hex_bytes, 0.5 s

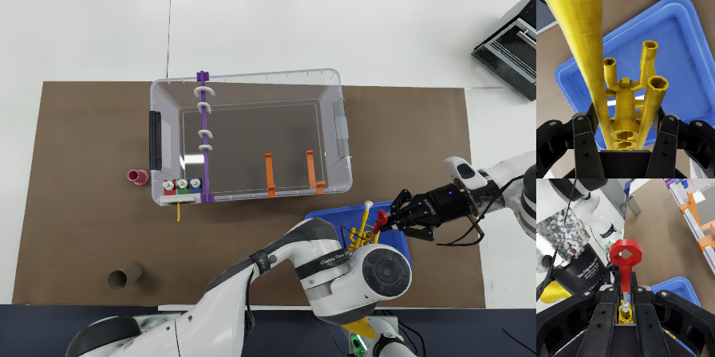R 278 597 -32, -84 41 -37, -7 59 81, 12. L 264 718 -144, 24 96 -16, -90 28 32, 57. Camera 891, 1 99 13, 100 -1 0

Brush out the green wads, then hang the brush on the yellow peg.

79D7FF833800800800FFA8028137FC7F28037FCD1C
